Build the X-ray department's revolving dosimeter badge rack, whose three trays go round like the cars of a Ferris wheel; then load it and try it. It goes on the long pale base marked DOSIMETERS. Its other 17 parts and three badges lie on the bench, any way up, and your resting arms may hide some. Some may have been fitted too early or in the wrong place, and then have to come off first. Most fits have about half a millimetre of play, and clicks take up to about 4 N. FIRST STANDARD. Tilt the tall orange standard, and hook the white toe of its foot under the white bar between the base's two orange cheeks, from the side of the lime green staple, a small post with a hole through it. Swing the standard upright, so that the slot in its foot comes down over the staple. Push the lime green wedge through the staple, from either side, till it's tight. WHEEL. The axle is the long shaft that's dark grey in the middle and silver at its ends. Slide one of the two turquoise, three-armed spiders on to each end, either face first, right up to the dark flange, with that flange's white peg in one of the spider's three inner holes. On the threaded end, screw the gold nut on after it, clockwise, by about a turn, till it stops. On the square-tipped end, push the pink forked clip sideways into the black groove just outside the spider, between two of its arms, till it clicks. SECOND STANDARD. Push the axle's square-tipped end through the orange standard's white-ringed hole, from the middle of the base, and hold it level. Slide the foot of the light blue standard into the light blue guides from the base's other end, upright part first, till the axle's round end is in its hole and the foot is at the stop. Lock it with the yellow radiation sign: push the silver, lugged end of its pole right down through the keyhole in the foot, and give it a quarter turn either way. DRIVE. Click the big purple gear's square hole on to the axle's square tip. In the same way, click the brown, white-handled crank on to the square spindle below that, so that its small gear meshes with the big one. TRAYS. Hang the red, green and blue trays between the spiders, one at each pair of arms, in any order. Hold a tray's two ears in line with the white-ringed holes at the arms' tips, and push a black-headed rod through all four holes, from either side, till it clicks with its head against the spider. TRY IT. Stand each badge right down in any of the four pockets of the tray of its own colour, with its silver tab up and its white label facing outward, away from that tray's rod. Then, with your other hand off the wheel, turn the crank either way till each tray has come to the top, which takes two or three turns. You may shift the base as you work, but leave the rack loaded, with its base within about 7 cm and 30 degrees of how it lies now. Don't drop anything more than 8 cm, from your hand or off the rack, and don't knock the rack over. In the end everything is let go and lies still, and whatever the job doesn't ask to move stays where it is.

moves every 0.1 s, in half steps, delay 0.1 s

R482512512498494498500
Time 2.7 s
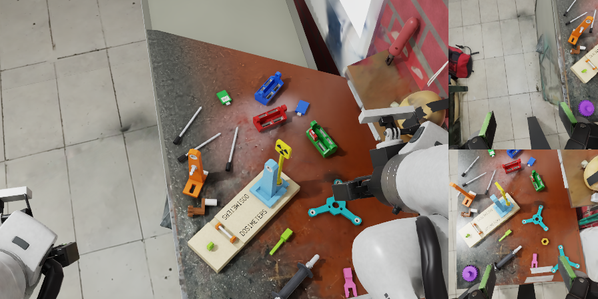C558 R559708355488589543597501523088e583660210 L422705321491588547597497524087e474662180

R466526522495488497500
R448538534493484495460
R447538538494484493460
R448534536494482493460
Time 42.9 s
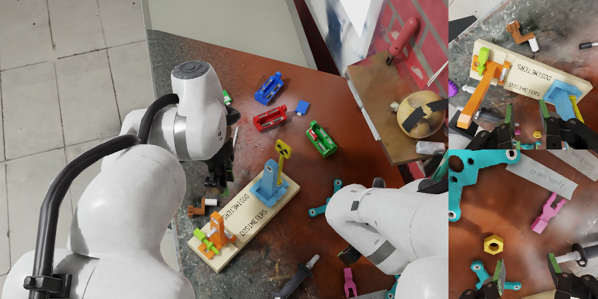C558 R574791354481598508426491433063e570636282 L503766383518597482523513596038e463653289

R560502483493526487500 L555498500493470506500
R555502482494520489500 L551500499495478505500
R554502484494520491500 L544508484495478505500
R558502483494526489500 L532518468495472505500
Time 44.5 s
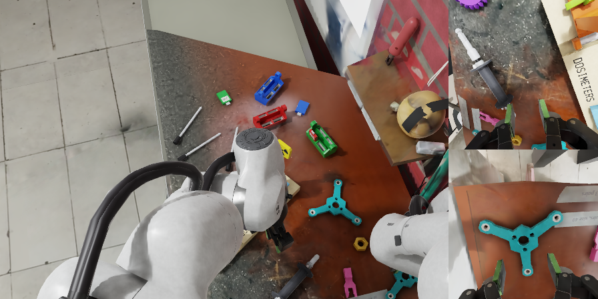C558 R602793347500600500404500471063e576637283 L528782353518597482452525584038e473648280

L520526453497478505500
L520522461499482504500
L514516468497482503500
L512514471497484503500
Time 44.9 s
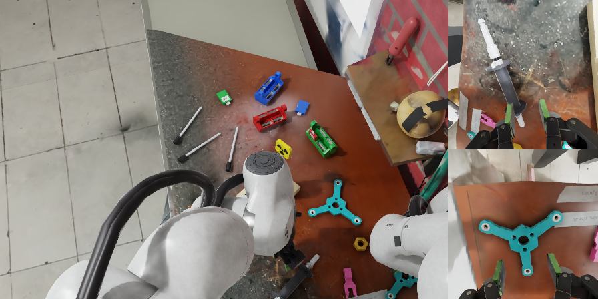C558 R602793347500600500404500471063e576637283 L531787344518597481439526575038e475647278

L511512477498488502500
L508510482500492502500
L506506489
L504504491500496500500
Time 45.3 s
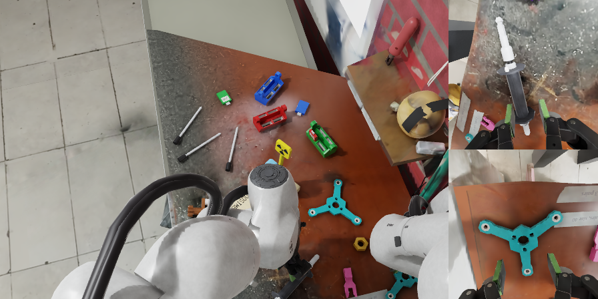C558 R602793346500600500404500471063e576637283 L533789340518597482434525571038e476647277

L506504490498494500500
L507506486498492500500
L507508486498494502500
L506506489498494502500
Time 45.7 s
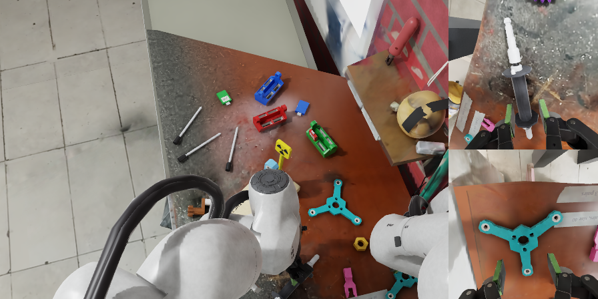C558 R602793346500600500404500471063e576637283 L534790338518597482431526568038e476647276

L503504495
hold
Le509500494
Le509500494
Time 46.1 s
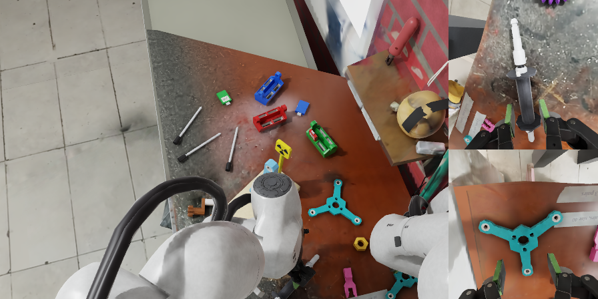C558 R602793346500600500404500471063e576637283 L534790337518597482430526566038e477647276

hold
hold
hold
hold
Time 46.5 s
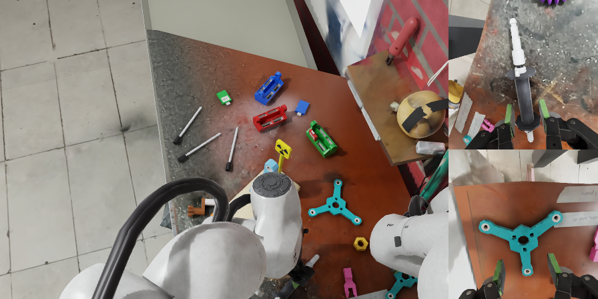C558 R602793346500600500404500471063e576637283 L534790337518597482430526566038e477647276

hold
hold
hold
hold
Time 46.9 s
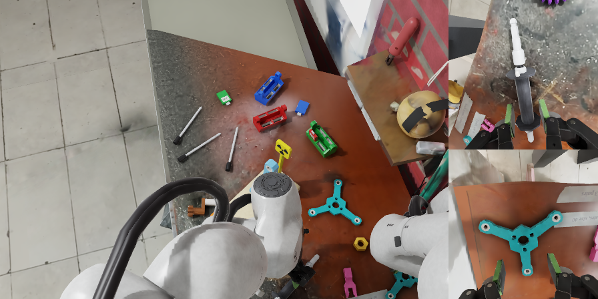C558 R602793346500600500404500471063e576637283 L534790337518597482430526566038e478647276

hold
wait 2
R500516500 L505514497
R500528500 L507528496
R500528502 L508526498
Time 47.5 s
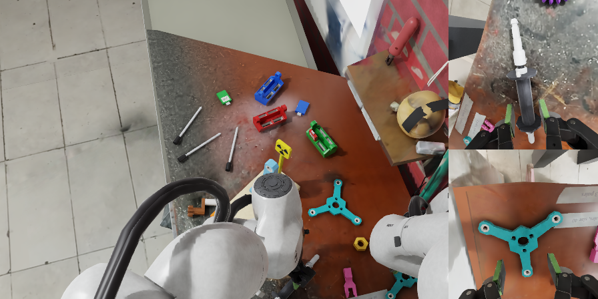C558 R602796346500600500404500471063e576637285 L535793337518597481430526566038e478648276

R499522506 L506520501
R499516506 L506514499
R501520504 L505518497
R501520504 L506518499
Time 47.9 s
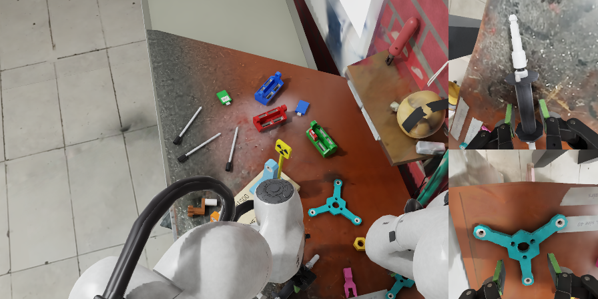C558 R602799346500600500404500471063e577639290 L536797336518597481430526566038e480650279

R501516504 L504514499
R500516502 L504514499e514506499
R502518502 L503516497e516506501
R503512503 L506508499
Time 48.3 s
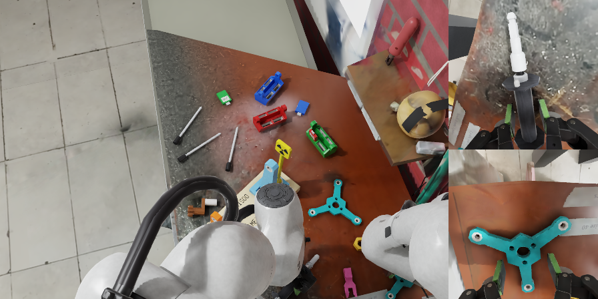C558 R602802346500600500404500471063e577640294 L537800336518597481430526566038e482651280

R503506503
R500500502500500500460 L497500503502500498462
R500500500500500500460 L498502500502500498462
R500500500500500500460 L498502500502500500464
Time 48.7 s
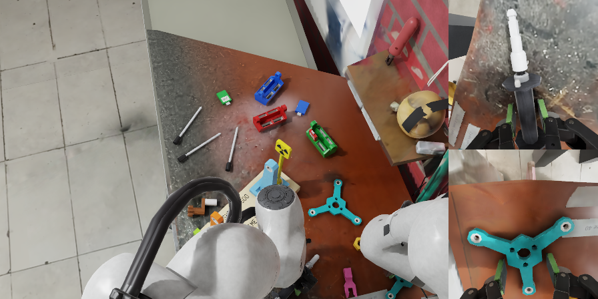C558 R602803346500600500404500471050e577641296 L537800336519597482430526567025e483651280

R500500500500500500460 L502500500500500500475
R500500500500500500460 L502498500500500500477
R500500500500500500460 L500500500500500500477
R500500500500500500460 L498500500500500500477
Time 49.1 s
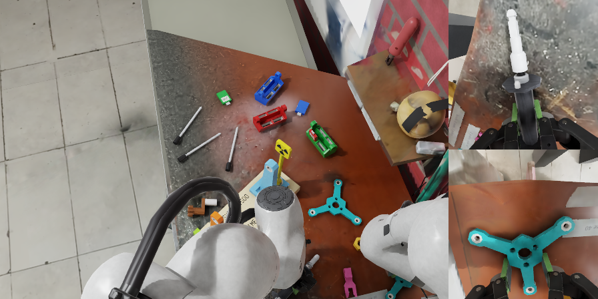C558 R602803347500600500404500471047e577641296 L537800336519597482430526567023e483651280

hold
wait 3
L500476500
L500452500
R500478502 L492428508495502495490
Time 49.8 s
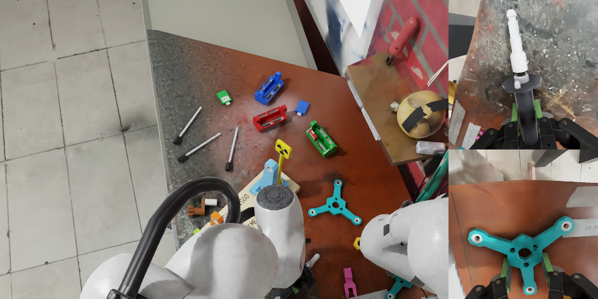C558 R602803347500600500404500471047e577640293 L537796336519597482430526567023e481650278

R500456502 L483426514490506490490
R486436511500494500490 L473416528484510481490
R475436518500490500490 L475404534480512476490
R459434538498484498490 L473394537483514471490
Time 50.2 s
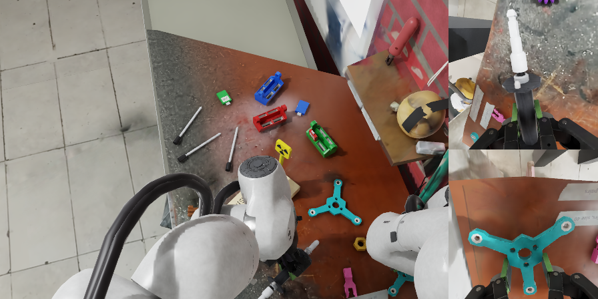C558 R600792349499600501406500467047e575637283 L533778341529592472438540568023e474646274

R451428549498478498490 L471396537485514468490
R444420555498478498490 L475402534488512464490
R446422551500478500490 L475402534490512463490
R447422550500478500490 L475410534494510462490
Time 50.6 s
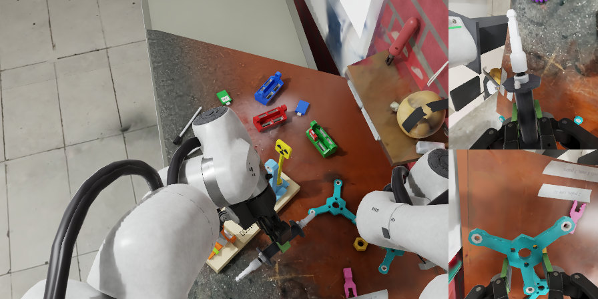C558 R588777360500600500412500452047e572635273 L526757348547579461457559569023e467644275

R446422553498476500490 L478414531498510462490
R453432547498480500490 L479438533503508467490
R461444539498484500490 L479458533505506474490
R468452533500486500490 L482468532505504476490
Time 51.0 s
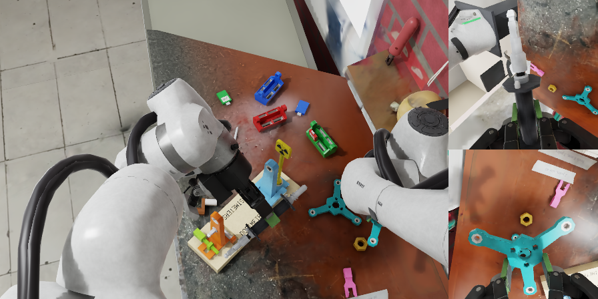C558 R578763369499600500421499439047e571635268 L521744355561568459476565572023e463645276

R480468521500492498490 L490478519503502485490
R476468520500492498490 L482482522505502485490
R468466523500488498490 L484480528508504480490
R454450533500484500490 L472474539507502474490
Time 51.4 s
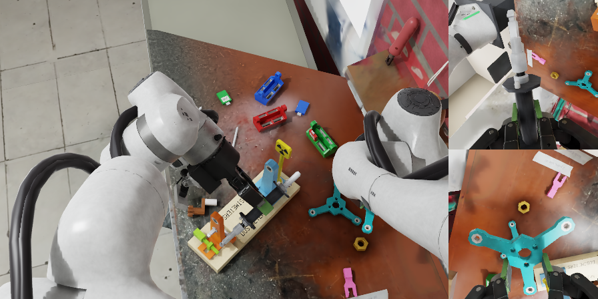C558 R572755374500600500426500432047e570635268 L518739360569561461486565575023e460646279

R471468519498490500490 L479486525503502485490
R475476516500492500490 L487484523505502487490
R462472521500488498490 L488476527508504482490
R443458529500484498490 L471472537509504474490
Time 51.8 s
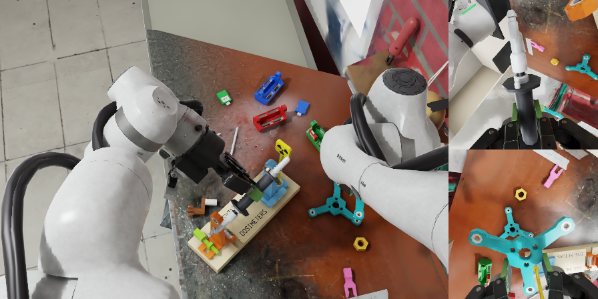C558 R564748379500600501433500426047e570635269 L514734365576553462495562578023e458648283

R467474517498492500490 L479488525505502485490
R473480518500492500490 L487486523505502487490
R462474521500488500490 L486476528508504482490
R438458528500486498490 L469472537507504474490
